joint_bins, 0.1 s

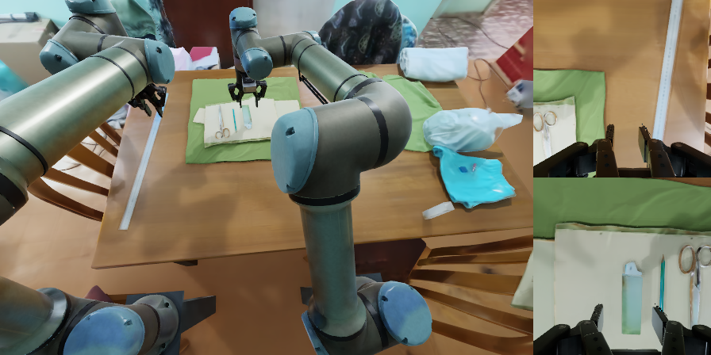R joints 103 -45 61 -106 -90 8, 724 -2 103, 0 0 -100, -9 100 0, 58. L joints 78 -74 91 -108 -90 -12, 607 304 200, 0 0 -100, -1 100 0, 31. Camera 73 0 757, 44 -7 -90, -8 -100 3

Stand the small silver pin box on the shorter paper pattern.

126 127 129 128 128 126 168 128 128 128 128 128 128 89
